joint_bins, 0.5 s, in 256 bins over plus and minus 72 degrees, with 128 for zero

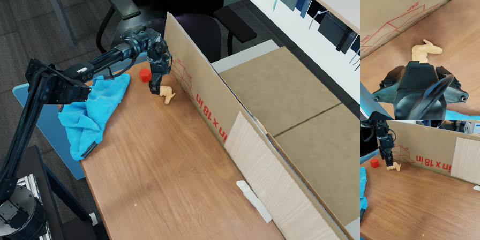R joints 28 46 -31 0 73 58, 408 212 46, 1 -2 -100, -51 -86 1, 50. Camera 216 -312 704, 24 49 -84, 89 -45 0

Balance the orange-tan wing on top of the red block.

127 132 129 128 123 127 254
